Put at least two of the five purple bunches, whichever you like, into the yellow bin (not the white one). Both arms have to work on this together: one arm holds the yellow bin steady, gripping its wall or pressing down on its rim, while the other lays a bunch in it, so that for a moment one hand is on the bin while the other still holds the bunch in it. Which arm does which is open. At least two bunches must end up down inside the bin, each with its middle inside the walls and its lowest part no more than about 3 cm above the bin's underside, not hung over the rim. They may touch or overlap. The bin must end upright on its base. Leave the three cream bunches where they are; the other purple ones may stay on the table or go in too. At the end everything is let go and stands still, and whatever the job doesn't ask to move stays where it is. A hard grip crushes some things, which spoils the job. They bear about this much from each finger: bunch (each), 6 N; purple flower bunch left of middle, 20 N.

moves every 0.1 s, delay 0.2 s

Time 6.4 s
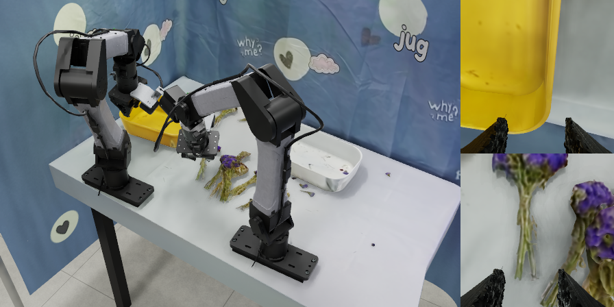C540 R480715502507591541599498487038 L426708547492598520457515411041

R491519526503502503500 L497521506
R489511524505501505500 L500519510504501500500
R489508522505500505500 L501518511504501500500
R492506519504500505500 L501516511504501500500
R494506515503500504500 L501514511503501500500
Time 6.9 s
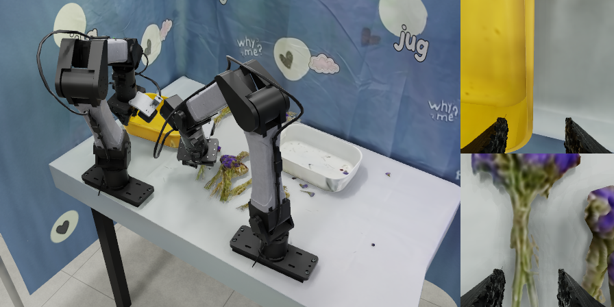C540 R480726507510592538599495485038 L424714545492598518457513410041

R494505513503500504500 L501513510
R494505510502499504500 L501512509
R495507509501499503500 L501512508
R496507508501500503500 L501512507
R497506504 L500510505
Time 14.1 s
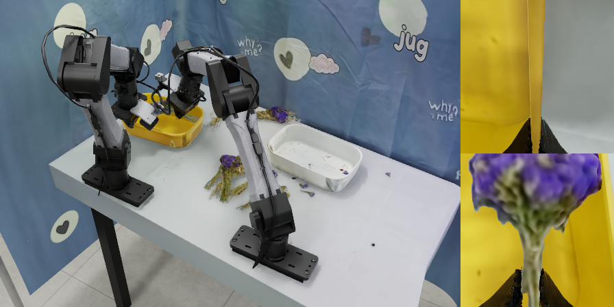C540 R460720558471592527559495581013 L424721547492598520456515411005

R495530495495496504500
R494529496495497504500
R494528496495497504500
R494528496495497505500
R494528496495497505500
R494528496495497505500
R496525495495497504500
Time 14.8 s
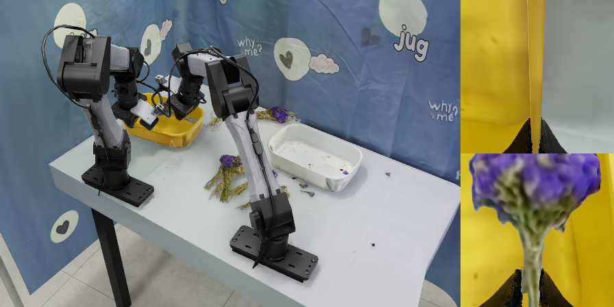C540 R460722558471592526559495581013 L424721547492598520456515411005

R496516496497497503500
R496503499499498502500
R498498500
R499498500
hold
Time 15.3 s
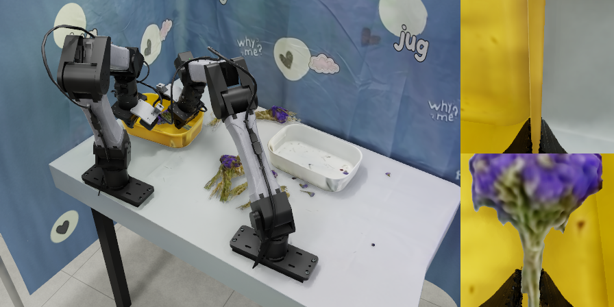C540 R459729557467592521557501582013 L424721547492598520456515411005

hold
R500496501501500500522 L500500500500500500526
R500494501501500500522 L500500500500500500526
R500483501500500500512 L500500500500500500514
R500472501
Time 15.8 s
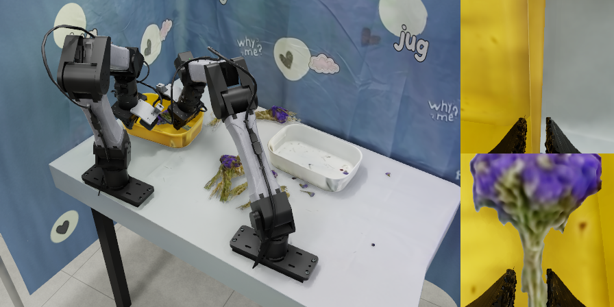C540 R459729557467592521556501583029 L424721547492598520456515411023

R501458500500501500500
R502451496500502500500
R505449491498503499500
R511450480498511499500
R516447471500518499500
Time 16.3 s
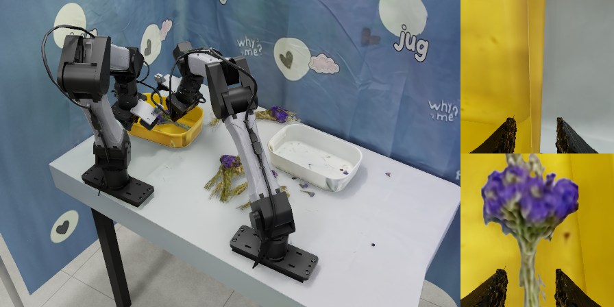C540 R458721559466591522556501583034 L424721547492598520456515411030

R516455472500518499500
R518460474503522499500 L500497500
R518470475505526499500 L501494500
R521480467503529498500 L501487499
R518477469506531499500 L501480499
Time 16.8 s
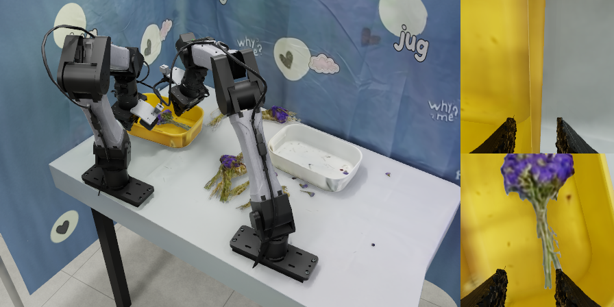C540 R464712549470593523569504573034 L424721547492598520456515411030

R516473474509532500500 L501472499
R517472475510533500500 L502467501
R519473476510534500500 L502467499
R520476475509534499500 L502468496
R522478474509534499500 L501469494
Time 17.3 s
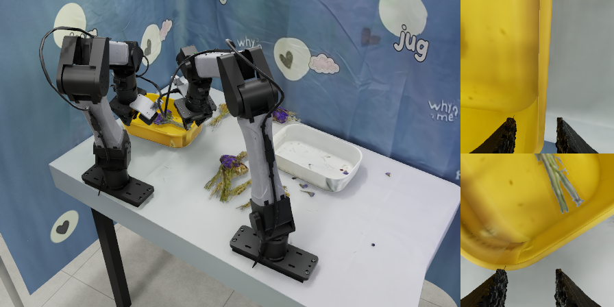C540 R472712533482594528588503547034 L424716548492598520456514411030

R523479473509535499500 L501469495
R524480471509535499500 L501472491499498499500
R525480471508535499500 L501475487497497499500
R526482469508535498500 L500481482496495498500
R529484466507535498500 L500484480495494497500
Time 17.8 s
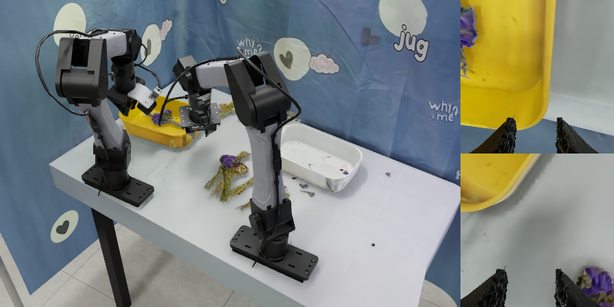C540 R478710521494594533599501517034 L424708547491598520456514411030

R531486461505535497500 L501488479494494497500
R534487459504535496500 L502489480494494496500
R534487459504535495500 L502489481495494495500
R536489458503535495500 L502490480495493494500
R537489456503535494500 L503490480496493494500
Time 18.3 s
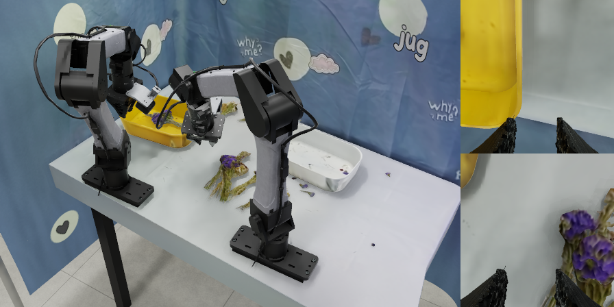C540 R484708509507593537597502477034 L423706541491599511461507408030

R539490455503534494500 L504491480495493493500
R539490455504534494500 L504492479494493493500
R539492458503532493500 L504493479494493494500
R534491467503525493500 L505493482495495494500
R531498476503519493500 L505493485497496495500
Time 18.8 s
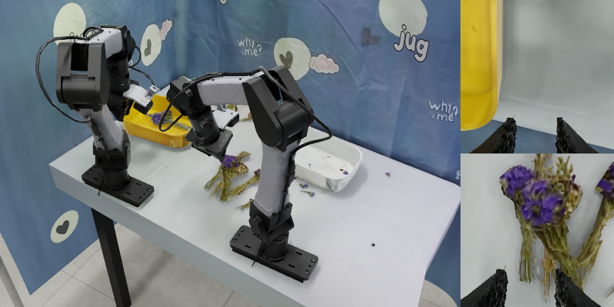C540 R491707495519593531583502444034 L422705536494600505467503406030

R529503483504514492500 L505493486497496495500
R527505486504511492500 L505494487497496495500
R524503491505509493500 L505494487497496495500
R520499495506507494500 L505494488497497496500
R518498498507506495500 L505494488497497496500
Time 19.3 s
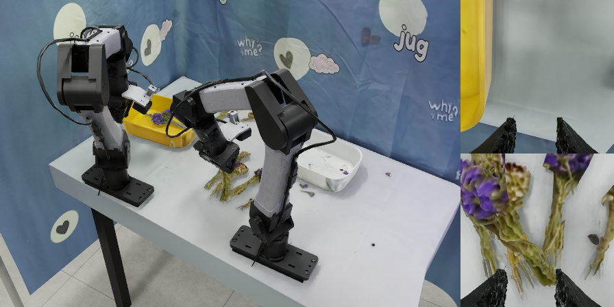C540 R497711488527593524571498429034 L422705533496600502470501404030

R516497500507505495500 L505495489498497496500
R516498500507505495500 L505495489498497496500
R517498500507505495500 L505495489498497496500
R517496500507505495500 L505495489497497496500
R516494501506504495500 L505496489497497496500
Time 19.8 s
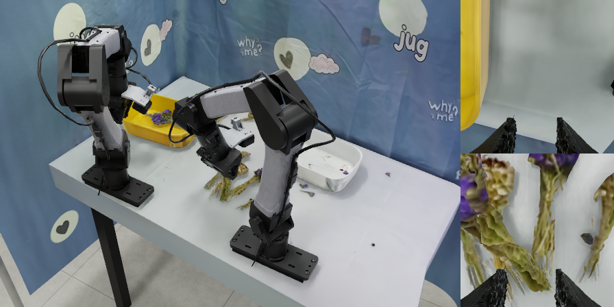C540 R498714486528593523568497427034 L422704532497600501472500404030

R514491502507504495500 L505496490498498497500
R514491502506504495500 L505496490498498497500
R514491501506504495500 L505495491498498497500
R514491501506503495500 L504496492498498497500
R514491501505503495500 L503497495
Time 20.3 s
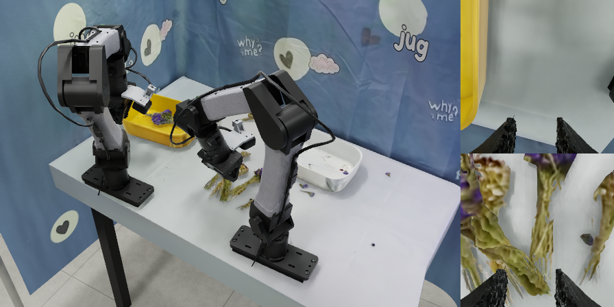C540 R499716486528593523567498426034 L423704532497600501473500404030

R511493500504502496500 L502498498
R509496499501501496500 L501498500
R507499497499500497500 L500498502
R505500496 L499498502
R503501496 L499498503
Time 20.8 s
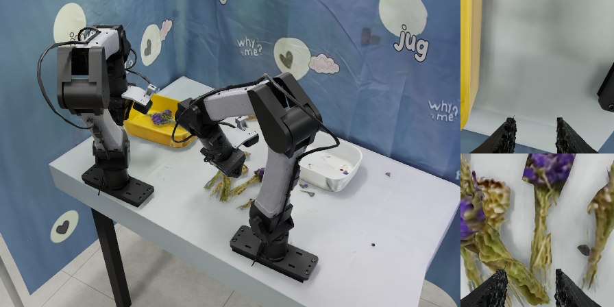C540 R501713487531591528565501424034 L424704529500600498474498403030

R501500497 L499498503
L500499502
L500499502
hold
hold
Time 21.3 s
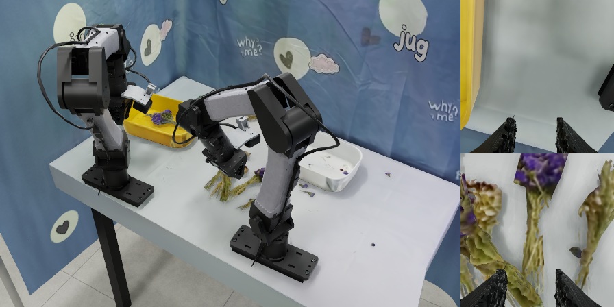C540 R503714486533590527565499424034 L424703529500600499475499403030

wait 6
R503513507501502501500
R507523512501504501500
R507526513501504502500
R503528515
R499526515502499502500
R498525514502499502500
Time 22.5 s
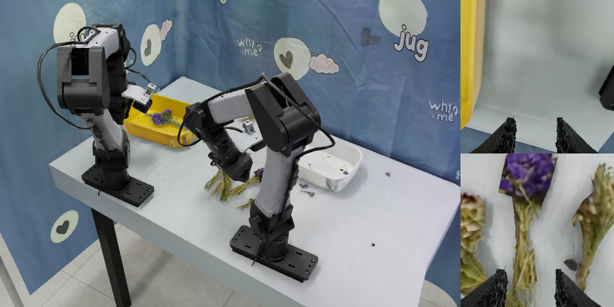C540 R507718487535590524561498421034 L424703529500600499475499403030

R498523513502499502500
R497519512502499503500
R497517511502499502500
R497516510502499502500
R498517509
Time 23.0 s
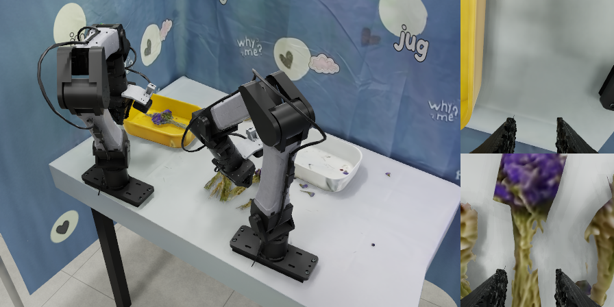C540 R508724489535590525561498421034 L424703529500600499475499403030

R499516508
R498513506
R497510504500499501500
R497508503
R497508503
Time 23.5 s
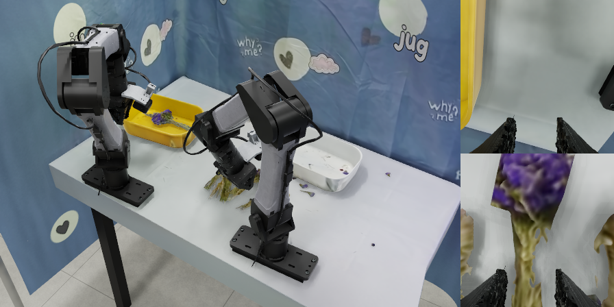C540 R509727491535590526561499421034 L424703529500600499475499403030

R497508503
R497508503
R497508503
R497508503
R497507503
R498504502
R498502502
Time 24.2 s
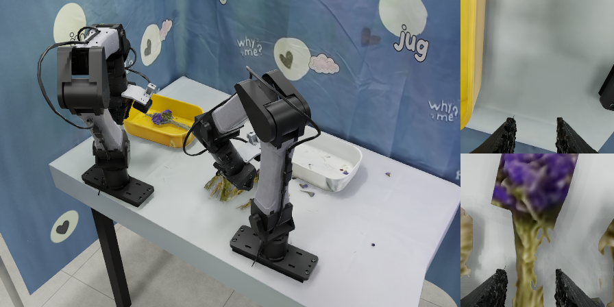C540 R509729491535590525562498421034 L424703529500600499475499403030

hold
hold
hold
R500500499499500500477
R500500499500500500477
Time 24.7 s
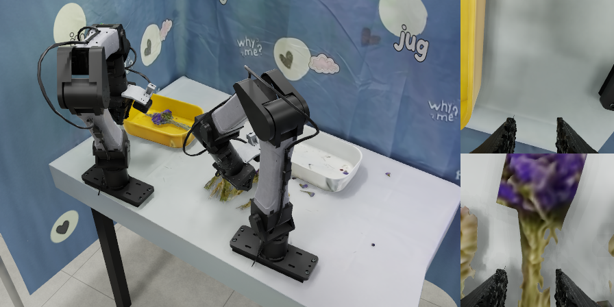C540 R508729492534590526562500421034 L424703529500600499475499403030

R500500499500500500489
hold
hold
hold
R503494497499500500500
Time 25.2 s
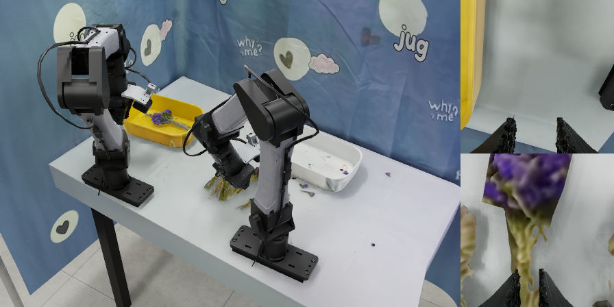C540 R508729491534591526562499421013 L424703529500600499475499403030

R506488494
R507475494
R507462493
R505451494
R502444498
R501445499
R503449497
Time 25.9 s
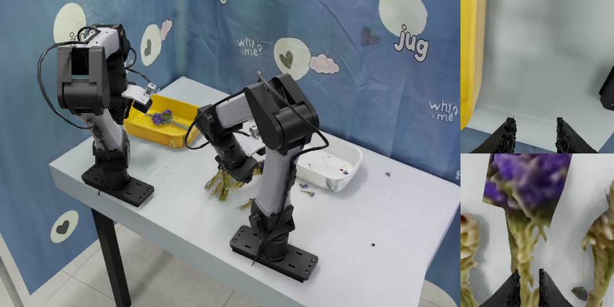C540 R510721491533591526562500421013 L424703529500600499475499403030

R504464494498500498500
R505477493
R505486493
R504487496
R502487498
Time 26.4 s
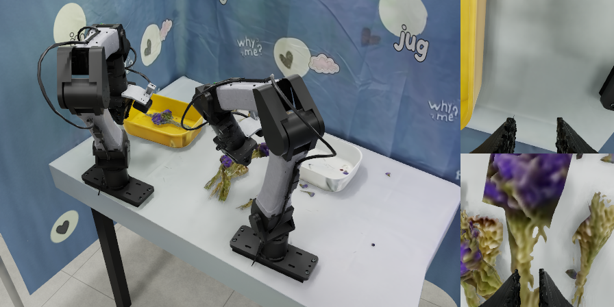C540 R509709491533591525562499421013 L424703529500600499475499403030

R502487499
R501488501
R500491502
R500496501
hold
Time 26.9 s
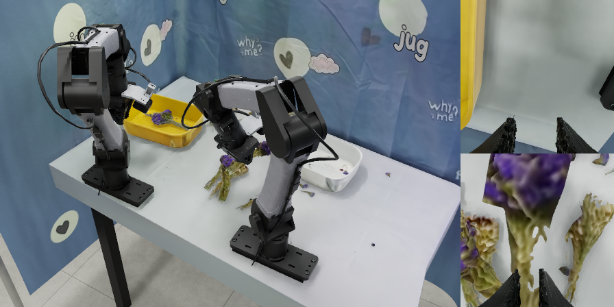C540 R510706490533591525562499421013 L424703529500600499475499403030

hold
hold
hold
R495500507501495499500
R490499512501490499500
R482499520501483499500
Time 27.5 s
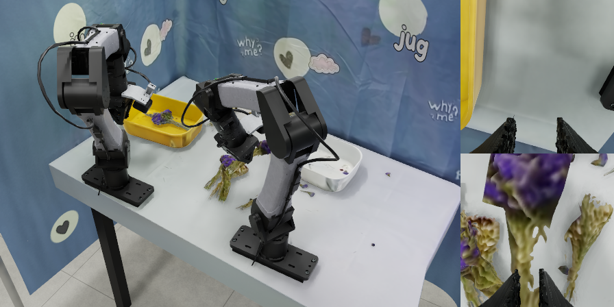C540 R510706490533591525562499421013 L424703529500600499475499403030

R475500528501477500500
R469502533501473500500
R465504535501471501500
R462504536501469502500
R459504535501469503500
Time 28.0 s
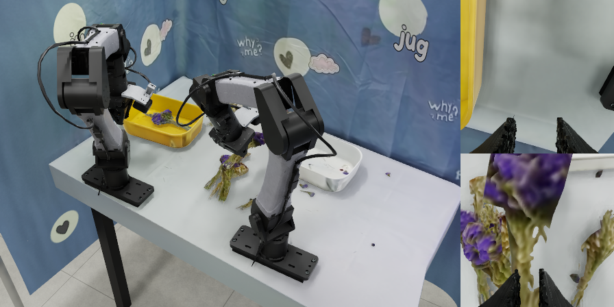C540 R506704496530591530576497435013 L424703529500600499475499403030

R457504535501468503500
R456504536501468504500
R455504536501468504500
R455504536501468504500
R455504536501468505500
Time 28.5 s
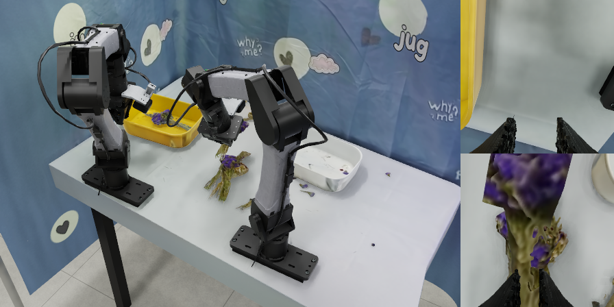C540 R496704506520591537593494464013 L424703529500600499475499403030

R456504535501468505500
R456503535501467505500
R456503535502467505500
R457503536502468505500
R458504537502469506500
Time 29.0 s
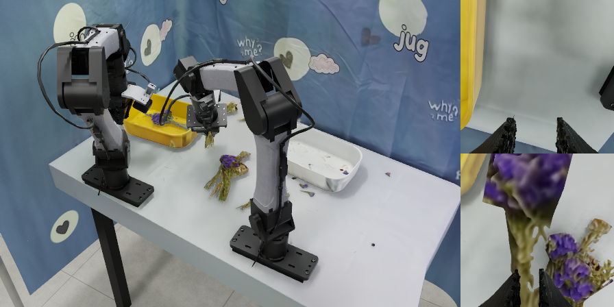C540 R485704516506592539600494499013 L424703529500600499475499403030

R458504537501469506500
R458503537501468506500
R458503535502468506500
R459504533501468506500
R460506530500468505500
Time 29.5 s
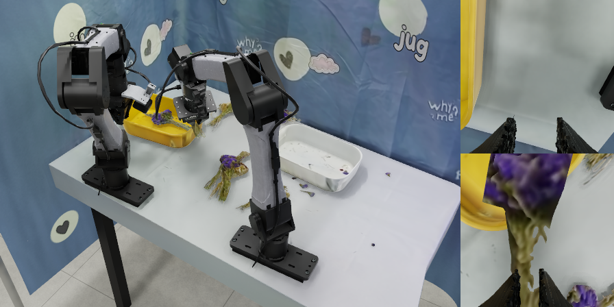C540 R473704527492593537594495533013 L424703529500600499475499403030

R461507529499468505500
R463509526498468504500
R464511523497468503500
R465515522497468503500
R465518520496468503500
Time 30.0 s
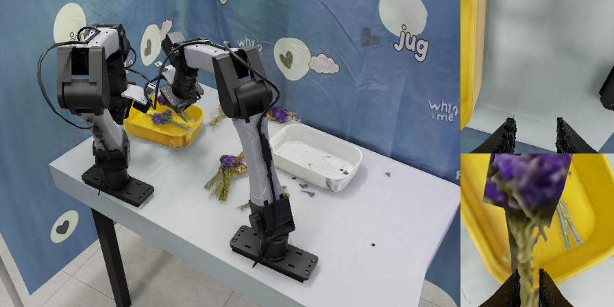C540 R461702540478592533577496563013 L424703530500600499475499403030

R469532517496470503500
R472543514496474503500
R478546509495478503500
R483545505496485504500
R487539503497490505500
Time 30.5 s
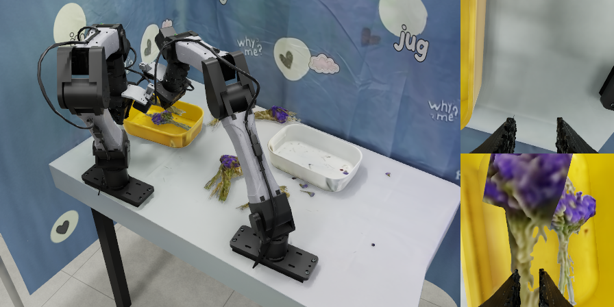C540 R451707550470592524554495584013 L424703530500600499475499403030

R489534502498494506500
R489535503499495507500
R489536503499496507500
R490533504499497507500
R489529506500497507500
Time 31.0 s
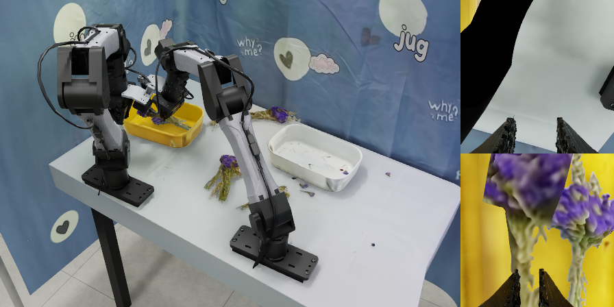C540 R450715550469593519547497588013 L424703530500600499475499403030

R489527506500497507500
R490529504499497506500
R490529503498497506500
R491528501497497505500
R493528499496497505500
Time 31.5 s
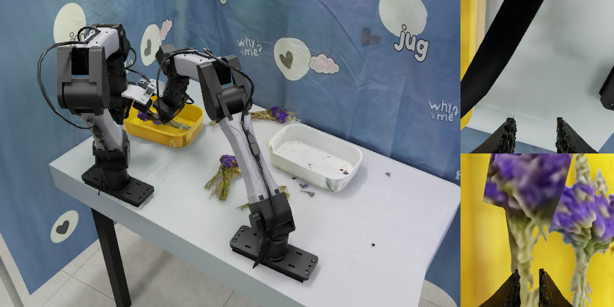C540 R450719550468593520546496589013 L424703530500600499475499403030

R493526499497497505500
R492524499497497505500
R492524499497497505500
R492523500497497505500
R492523500497497505500
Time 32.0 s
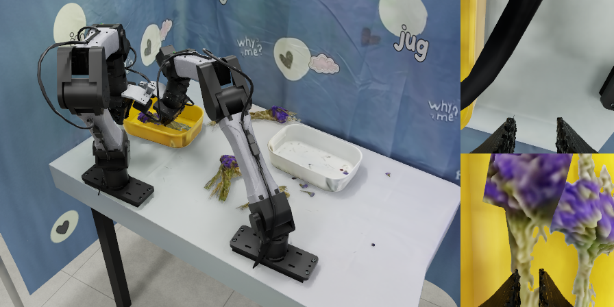C540 R450721550469593520546497589013 L424703530500600499475499403030

R493520500498498505500
R494513501499499504500
R495503502501499503500
R495496504502499503500
R497496503
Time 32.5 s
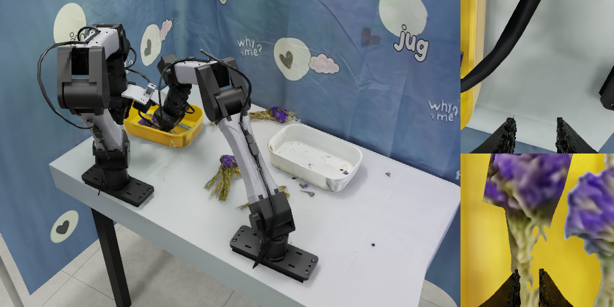C540 R449727549466593516544501590013 L424703530500600499475499403030

R500497501
R501498500
R502498500
R501498500
R501498500
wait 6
R501496500500501499522
R501494500500501499522
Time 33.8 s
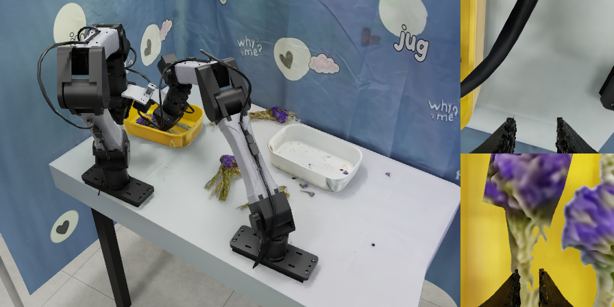C540 R448727550463592516544501590013 L424703530500600499475499403030

R501482500500501499512
R501470500
R502450498
R504437495
R512432482
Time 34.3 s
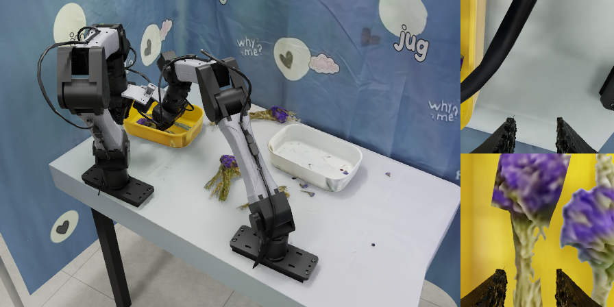C540 R448724550463592516544501590035 L424703530500600499475499403030

R519428471
R518444473
R513463481
R509486488
R507500490496500497500
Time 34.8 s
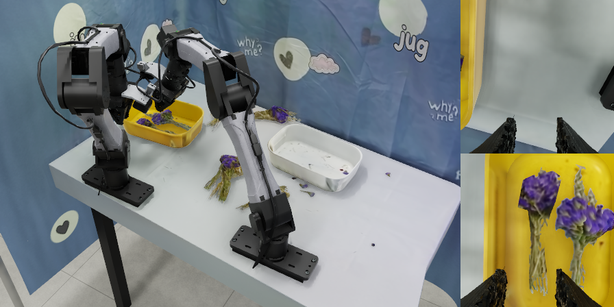C540 R450704547462591518544501590035 L424703530500600499475499403030

R506501492497500498500
R505500494
R504499495
R503498496
R502496498
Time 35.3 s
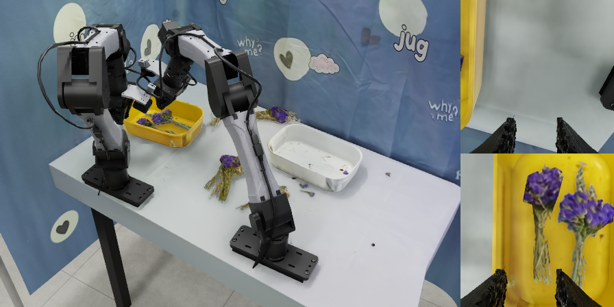C540 R451701545463591517544501590035 L424703530500600499475499403030

R501493500
R500493500
R500493500
R500494501
R500497501
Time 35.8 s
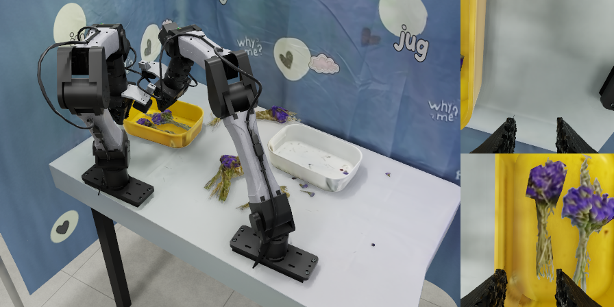C540 R452701544464592516544502590035 L424703530500600499475499403030

hold
hold
hold
hold
hold
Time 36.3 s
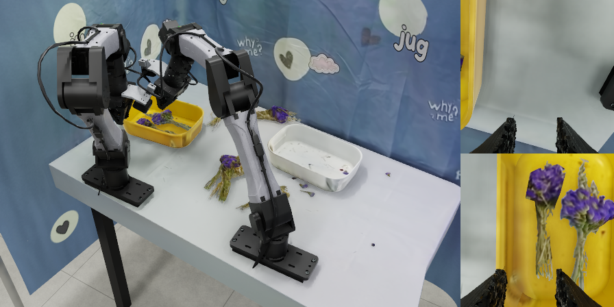C540 R452700544463592516544501590035 L424703530500600499475499403030

hold
hold
hold
hold
hold
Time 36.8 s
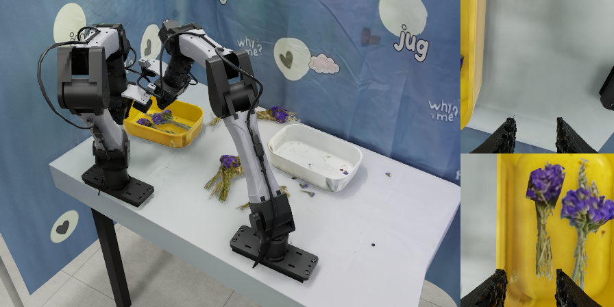C540 R452700544463592516544502590035 L424703530500600499475499403030

hold
hold
hold
hold
hold
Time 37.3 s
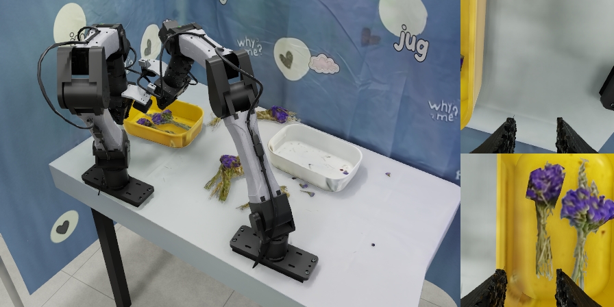C540 R452700544463592516544501590035 L424703530500600499475499403030

done
